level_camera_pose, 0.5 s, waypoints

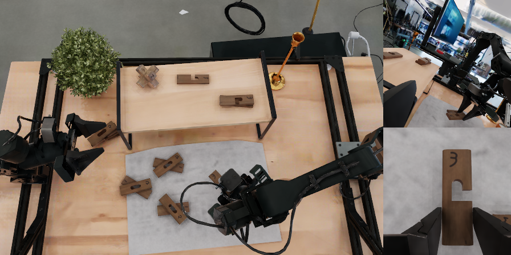R 112 873 139, -29 90 33, 74 -1 68, 28. L -204 700 232, 96 -16 22, 13 -46 -88, 80. Camera 926, 1 94 35, 100 -1 0
R528718285471590533574499568028 L449675308596484522513454412080

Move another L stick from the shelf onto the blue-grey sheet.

R529723283473590535576497565000
